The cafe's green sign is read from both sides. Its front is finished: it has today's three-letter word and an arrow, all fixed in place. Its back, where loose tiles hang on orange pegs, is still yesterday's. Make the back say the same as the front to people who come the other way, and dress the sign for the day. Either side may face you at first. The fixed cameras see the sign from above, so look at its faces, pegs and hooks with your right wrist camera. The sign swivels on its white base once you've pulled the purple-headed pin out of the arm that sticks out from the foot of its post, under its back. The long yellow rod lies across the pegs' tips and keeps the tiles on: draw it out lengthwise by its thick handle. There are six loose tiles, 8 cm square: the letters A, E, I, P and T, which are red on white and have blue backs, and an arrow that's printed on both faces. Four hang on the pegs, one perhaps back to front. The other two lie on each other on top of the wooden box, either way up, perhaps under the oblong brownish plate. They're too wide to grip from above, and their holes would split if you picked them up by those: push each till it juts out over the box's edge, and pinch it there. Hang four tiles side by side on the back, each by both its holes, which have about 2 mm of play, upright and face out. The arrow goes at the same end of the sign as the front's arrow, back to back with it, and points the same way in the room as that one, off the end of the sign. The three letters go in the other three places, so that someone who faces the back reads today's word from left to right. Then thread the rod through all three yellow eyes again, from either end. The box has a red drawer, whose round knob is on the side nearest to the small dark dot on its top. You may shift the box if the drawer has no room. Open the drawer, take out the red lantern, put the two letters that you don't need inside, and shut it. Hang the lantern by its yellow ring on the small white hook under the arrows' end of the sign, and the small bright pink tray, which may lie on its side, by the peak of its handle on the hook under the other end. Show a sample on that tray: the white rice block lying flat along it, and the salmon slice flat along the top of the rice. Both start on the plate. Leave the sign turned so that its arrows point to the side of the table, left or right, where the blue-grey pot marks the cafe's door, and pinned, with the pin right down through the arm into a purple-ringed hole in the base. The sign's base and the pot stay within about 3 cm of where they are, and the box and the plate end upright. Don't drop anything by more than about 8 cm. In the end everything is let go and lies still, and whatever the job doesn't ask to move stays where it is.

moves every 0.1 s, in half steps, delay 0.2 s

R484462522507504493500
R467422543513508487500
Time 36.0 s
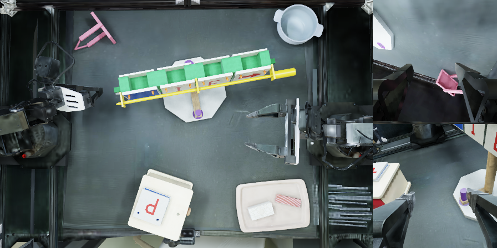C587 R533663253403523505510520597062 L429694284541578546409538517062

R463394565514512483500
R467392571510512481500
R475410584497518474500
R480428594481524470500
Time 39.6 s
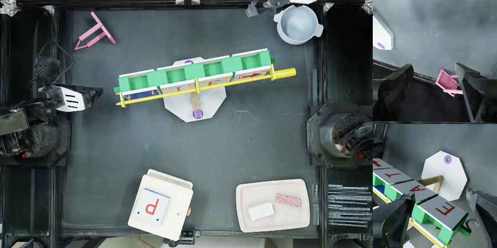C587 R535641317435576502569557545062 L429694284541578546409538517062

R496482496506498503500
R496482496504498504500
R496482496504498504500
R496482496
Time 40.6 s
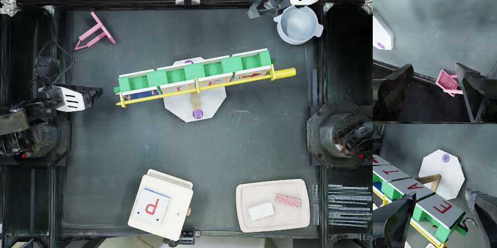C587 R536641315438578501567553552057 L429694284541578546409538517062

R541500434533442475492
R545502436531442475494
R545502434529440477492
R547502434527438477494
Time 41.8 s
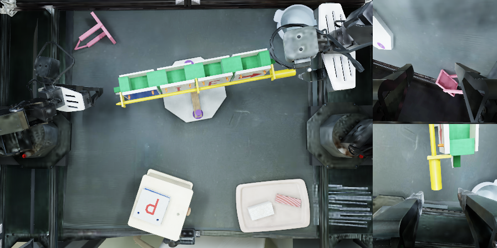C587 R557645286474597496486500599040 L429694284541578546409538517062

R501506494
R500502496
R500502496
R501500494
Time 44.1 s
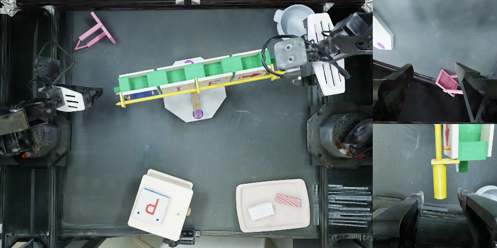C587 R556650285476597495483500599040 L429694284541578546409538517062

R494520501
R496520502
R496520502
R494518501
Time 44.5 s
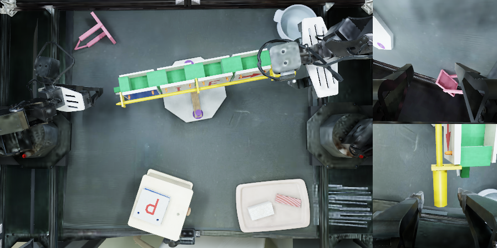C587 R555654285475597496482499598040 L429694284541578546409538517062

R496512502
R498508502
R500506502
R500504502
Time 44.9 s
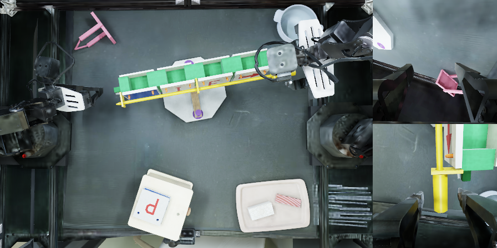C587 R554656285475597496482499598040 L429694284541578546409538517062

hold
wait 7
R500500500500500500460
R500500500500500500460
R500500500500500500474
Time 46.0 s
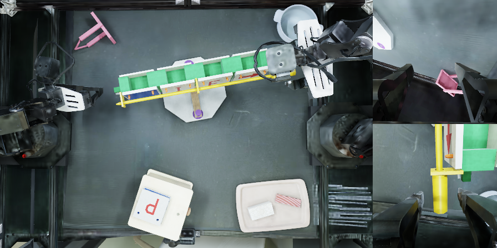C587 R554656285476597496482500598040 L429694284541578546409538517062

R500500500500500500484
R500500500500500500484
R500500500500500500484
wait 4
R516500504
R532500505
R555498508
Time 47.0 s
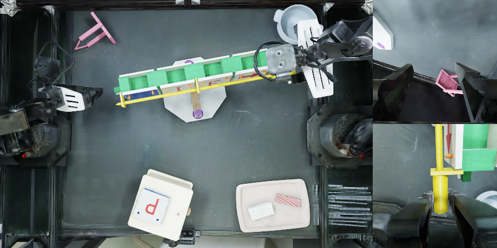C587 R554656285476597496482500598016 L429694284541578546409538517062

R569498511
R579498512
R583500513
R558500506
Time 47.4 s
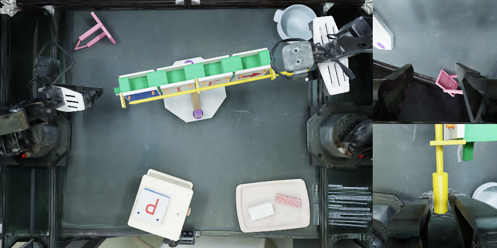C587 R563656287476597496481499598016 L429694284541578546409538517062

R558500506
R566498507
R556498506
R558500506
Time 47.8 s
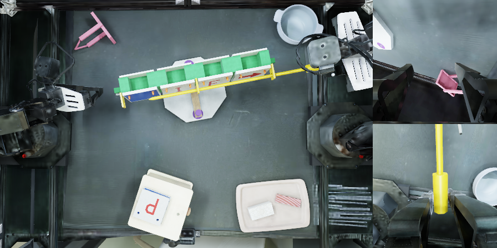C587 R575656289476597497481499598016 L429694284541578546409538517062

R564500507
R555500508
R556500506
R564500507
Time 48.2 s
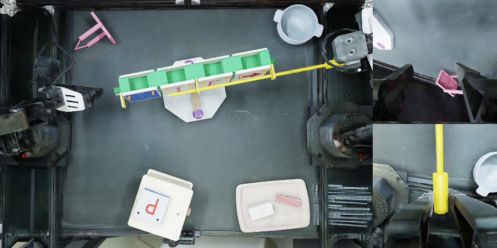C587 R586656291476597497482499598016 L429694284541578546409538517062

R554502506
R556502506
R564502507
R554500506
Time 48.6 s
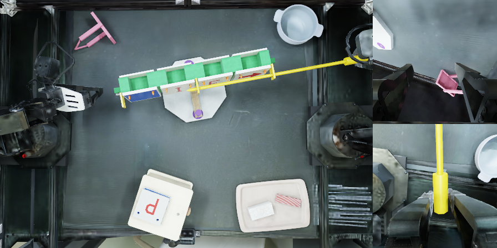C587 R596656293476597497482498598016 L429694284541578546409538517062

R555500508
R563498511
R555498510
R561494512
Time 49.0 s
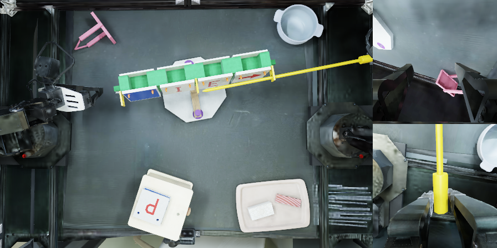C587 R604656294475597496481499598016 L429694284541578546409538517062

R567494515
R557494512
R559494510
R567494513
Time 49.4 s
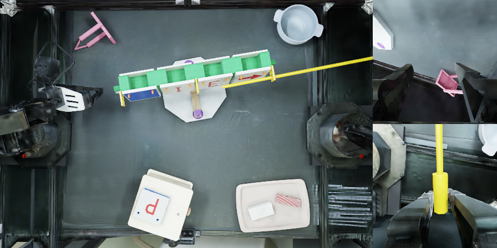C587 R616657296475597496482499598016 L429694284541578546409538517062

R557494510
R561494510
R569494513
R557494510
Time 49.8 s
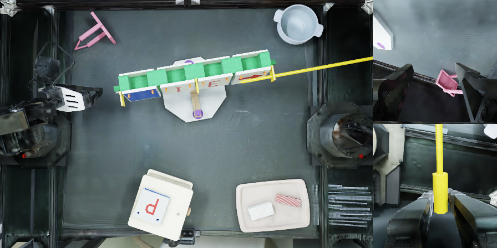C587 R626657298475597496482499598016 L429694284541578546409538517062

R555494510
R555492510
R557492508
R540492504
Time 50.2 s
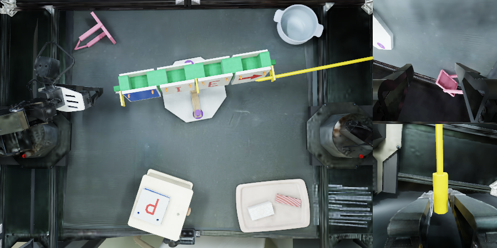C587 R636657300474597496481499598016 L429694284541578546409538517062

R532494503
R530494505
R530492503
R528492503
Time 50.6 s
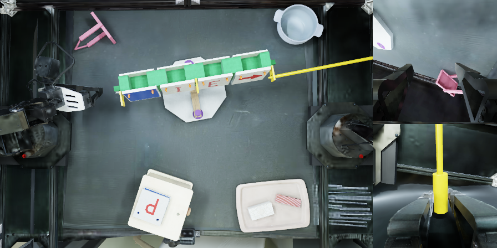C587 R643657301474597496481500598016 L429694284541578546409538517062

R524492502
R522492502
R522492502
R522490502
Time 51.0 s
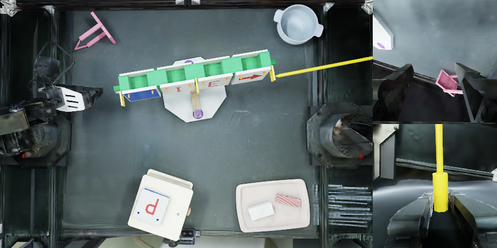C587 R647657302474596496481500598016 L429694284541578546409538517062

R516492500
R512492497
R506492497
R506492499
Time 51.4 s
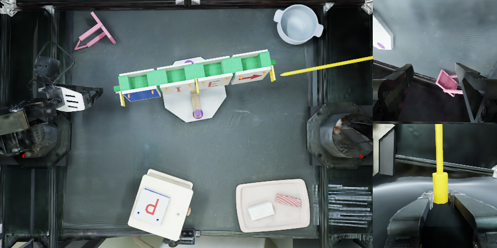C587 R649657302474596496481500598016 L429694284541578546409538517062

R504492498
R504490498
R504492498
R504492498
R504492498
R504492498
R504492498
R504492498
R504492498
R504492498
R504492498
R504492498
R504492498
R504492498
R504492498
R504492498
R504492498
R504492498
R504492498
R504492498
R502494498
hold
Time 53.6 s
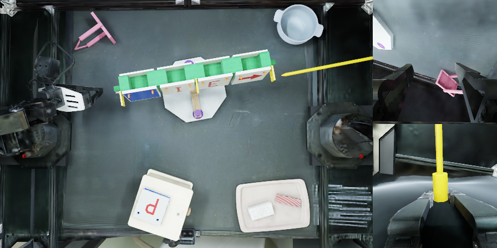C587 R649657302474597496482499598016 L429694284541578546409538517062

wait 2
R502472500501518494490
R504446500503534488490
R492426499505544486490
R480420498505546486490
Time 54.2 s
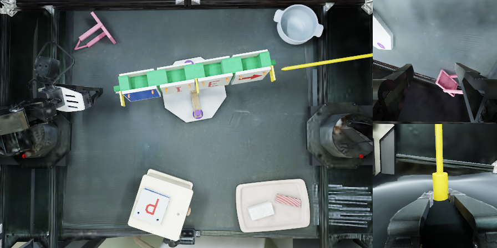C587 R650654302476597497488500599016 L429694284541578546409538517062

R448424497507540489490
R420430496509532489490
R396448491509518493490
R387462488508508497490
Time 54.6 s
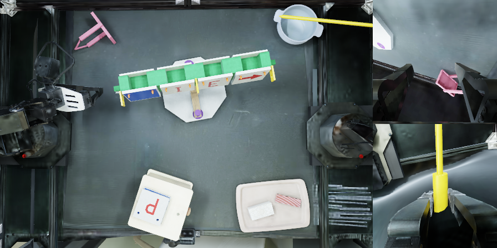C587 R646641301484599506518497598016 L429694284541578546409538517062

R381482480506498499490
R380498472504492502490
R383510464504484504490
R388518458503480506490
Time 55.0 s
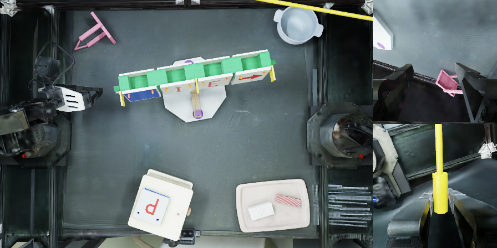C587 R626633299489599512524491597016 L429694284541578546409538517062

R392526453505476507490
R397530449505474509490
R405536448503472510490
R411540447501470510490
